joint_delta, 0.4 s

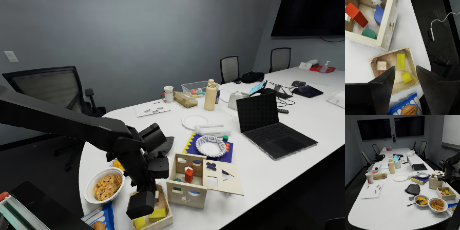R joints -31 104 60 -35 15 27, 274 -218 146, 3 -31 -95, -86 -49 13, 37. Camera 107 -373 567, 77 37 -52, 42 -91 -3

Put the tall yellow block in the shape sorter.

R504591424667511523501
